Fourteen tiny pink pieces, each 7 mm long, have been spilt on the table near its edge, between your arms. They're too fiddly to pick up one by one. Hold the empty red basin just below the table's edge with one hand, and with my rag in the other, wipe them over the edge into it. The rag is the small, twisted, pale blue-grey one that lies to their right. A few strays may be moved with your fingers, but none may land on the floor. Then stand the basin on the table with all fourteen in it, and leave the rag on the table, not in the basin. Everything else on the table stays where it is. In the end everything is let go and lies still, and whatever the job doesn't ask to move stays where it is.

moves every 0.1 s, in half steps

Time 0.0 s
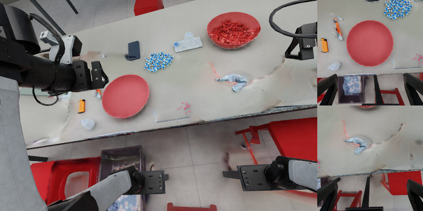C562 R577583314497590543600501506098 L435578312492586551600505507098

R497506504499496498460 L500506500499504503460
R496514509496490497460 L501512497498508505460
R492532520495478494479 L501528497498520510461
R486550530492466493500 L500538496498532514481
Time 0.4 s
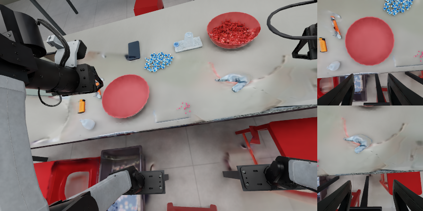C562 R577586314496591541599500510058 L435583312493588548600507502045

R481566541490456489500 L502544495498542519490
R479568551492450488500 L503544496500548522500
R476566555494446488500 L502544499503552523500
R476566555495444489500 L502546499503554523500
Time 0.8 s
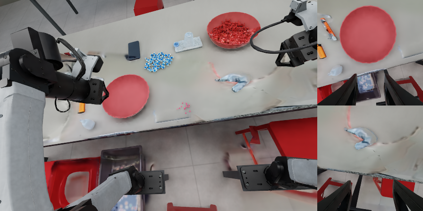C562 R575596319493594532596497529058 L436592310495589545597514482040

R476566555495442489500 L502546499503554523500
R476568553495442489500 L503546501503556523500
R473570552493440490500 L501546502503556523500
R472570550493440490500 L501546502503556523500
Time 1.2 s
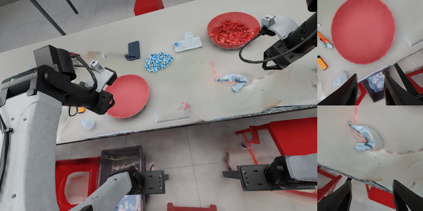C562 R572608327490597523582495557058 L436604308497591542586524454040

R474570550493442490500 L501546502503556523500
R476570549493442490500 L503548501503556523500
R476568549492442488500 L501548502501556524500
R478566549492442488500 L501548502502556526500
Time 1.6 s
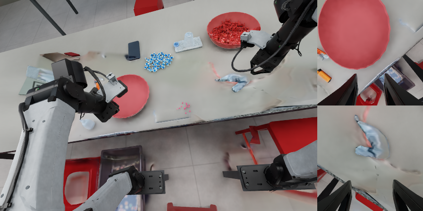C562 R569619333489599513566497575058 L437613306499592539571528435040

R480560553494442488500 L498548501502554526500
R482558552494442488500 L500550500502556526500
R483556549494444488500 L501546502501554524500
R485552541494448488500 L502540504500550522500
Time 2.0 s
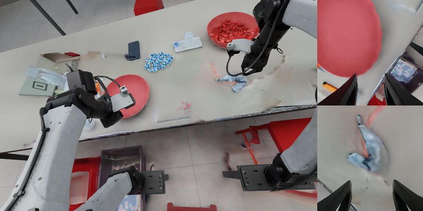C562 R566631342492600505540499592058 L437625304499593536545533417040

R487544531495456489500 L501530506503542519500
R492534524494464492500 L500524504502534517500
R492528520495470494500 L501522502500528513500
R493524517495474494500 L503518501501524511500
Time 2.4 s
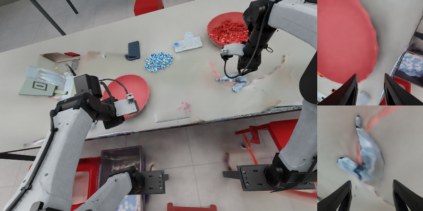C562 R565636346495600502525500597058 L436629304498593536530535411040

R494522510495478494500 L503516501500520509500
R493520508495482496500 L502514499499516507500
R495516507494486496500 L503510501498514505500
R495516507495486498500 L504512498497512504500
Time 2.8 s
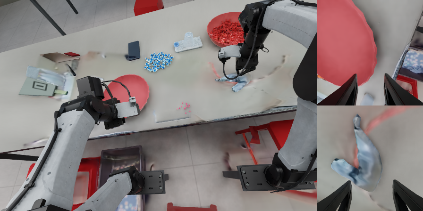C562 R564639348497600500517500598058 L436631305498593537521537409040

R495516507494486496500 L504516495497512504500
R494518501494486496500 L506518495496512505500
R495514498494488496500 L504512495496510502500
R497510495495492498500 L504506498498506501500
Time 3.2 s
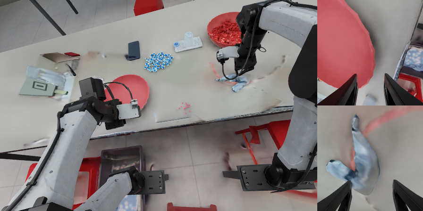C562 R563641350498600500512501599058 L436633304497593537516537408040

R498506496495494498500 L503504496
R498504496495496498500 L504506495
R498504496495496498500 L504506494
R499506494495496498500 L503504496
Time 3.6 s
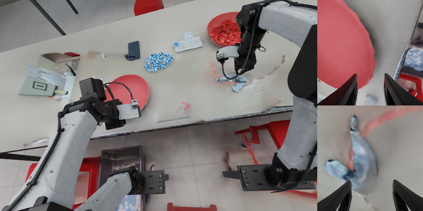C562 R563641351499600500511500599058 L436633304497593537515537408040

R500506491493498499500 L503502496
R500504491496498500500
R499502494
R498500496
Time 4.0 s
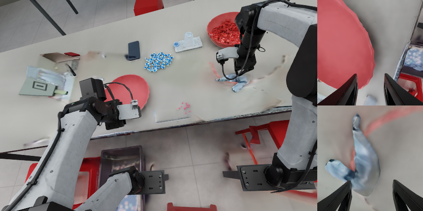C562 R563642350499600498510502599058 L436633304497593537515536408040

hold
hold
hold
hold
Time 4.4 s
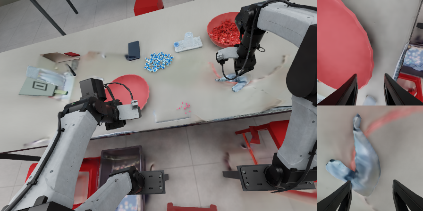C562 R563642350499600498510502599058 L437634304498593536515536408040

hold
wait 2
R501510497 L502510504500502500490
R501520497500504500500 L501518506500502500490
R502532499 L501534511500502500495
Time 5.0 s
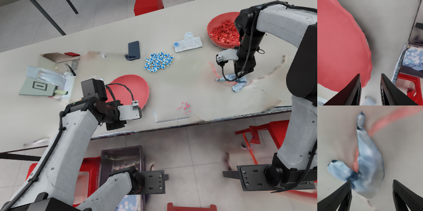C562 R563644348499600496510504599058 L437636304498594534514534407031

R503536505503506501500 L499540516
R501528511504504500500 L500528518
R500524513505504502500 L498524521507500501500
R500526513504504500500 L497520524508500503500
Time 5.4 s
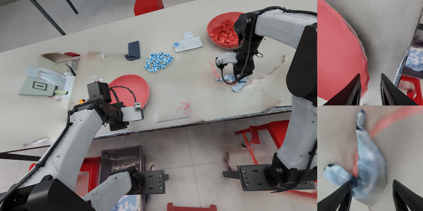C562 R563647348499600496510504599058 L437641304499594533514533407031

R500526509 L497518520507500501500
R502528508 L496516518
R502526508 L496512518507498501500
R502528508 L496514518
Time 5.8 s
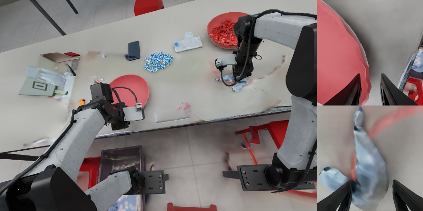C562 R563650348499600497510503599058 L437644306498594534514534407031

R502526508 L497516515
R502526508 L497516515
R501526506 L496516513
R501522506 L497510513
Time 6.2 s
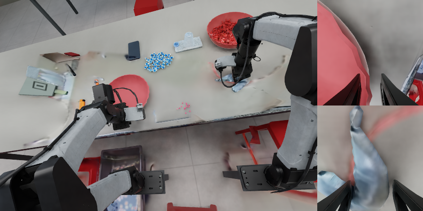C562 R563652348499600497510503599058 L437647307498594534514534407031

R501518506 L498504510
R502514508 L498500510
R501512506 L499500507
R501512506 L498500505
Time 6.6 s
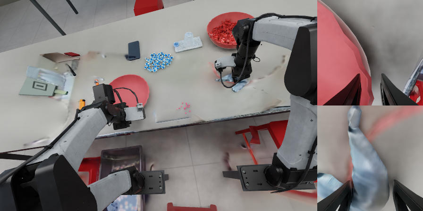C562 R563653349499600497511503599058 L437647308498594535513535407031

R502510504 L498500505
R502508504
R501506502
R502506499
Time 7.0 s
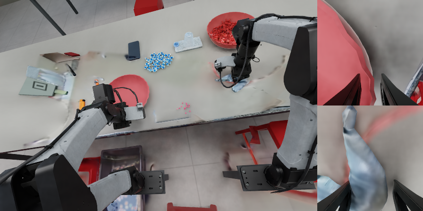C562 R563653349499600498512502599058 L436647308498593536514536408031

R502506499
R502506499
R501506497498500501495 L499502498498500501495
R501506497498500501495 L499502498498500501495
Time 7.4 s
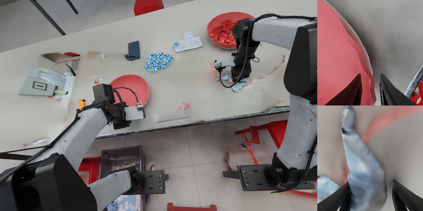C562 R563653349499600498512502599055 L436647308498593536514536408027

R501506497498500501493 L499500498500500500493
R500506496498500501494 L500500500500500500493
R500506496 L500498500500500500494
R498506496
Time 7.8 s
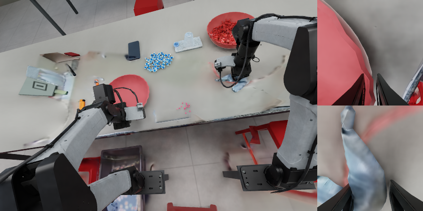C562 R563653349499600498512502599049 L436648308498593535514535408019

R500506496
R500506496
R500506496
R498506496498500501495 L500498500500500500495
R498506496498500501495 L500498500500500500495
R500506496498500501493 L500498500500500500493
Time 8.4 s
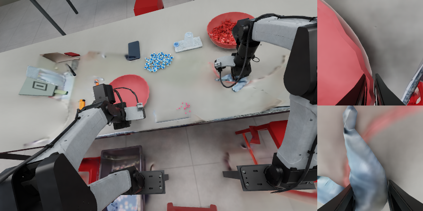C562 R563653349499600498512502599044 L436648308498593535514535408013

R500506496498500501493 L500498500500500500494
R500506496498500501493 L500498500500500500495
R499506494498500501493 L500498500500500500495
R499506494498500501495 L500498500500500500495
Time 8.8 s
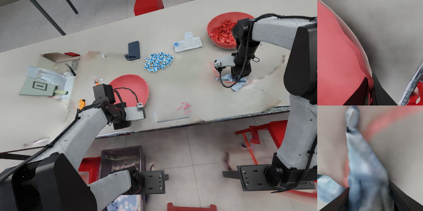C562 R563653350499600498512502599041 L437648308498594535514535407004

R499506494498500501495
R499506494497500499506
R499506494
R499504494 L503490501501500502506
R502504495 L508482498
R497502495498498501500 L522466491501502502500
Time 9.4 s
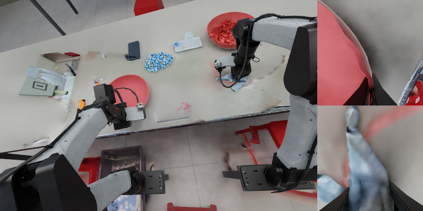C562 R563653350499600498512502599040 L438647307499594534514534407004

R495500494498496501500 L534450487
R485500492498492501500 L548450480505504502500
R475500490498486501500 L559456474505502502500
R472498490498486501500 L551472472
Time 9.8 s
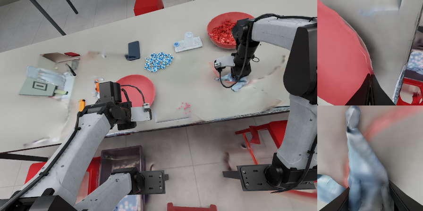C562 R563653350500600498511502599040 L447640304501593537509537408001

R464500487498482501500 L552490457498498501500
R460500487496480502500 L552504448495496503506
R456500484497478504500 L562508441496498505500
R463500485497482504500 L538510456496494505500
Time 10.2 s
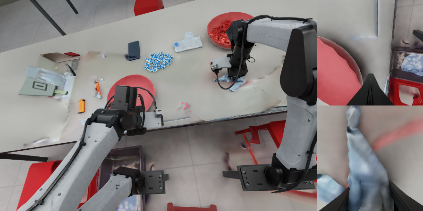C562 R559653350501600499504501600040 L459638297504593536504536407000

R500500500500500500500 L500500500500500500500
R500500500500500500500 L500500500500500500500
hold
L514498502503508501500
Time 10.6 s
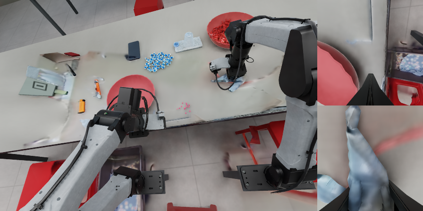C562 R559653350501600499503501600040 L460639296503594535504535406000

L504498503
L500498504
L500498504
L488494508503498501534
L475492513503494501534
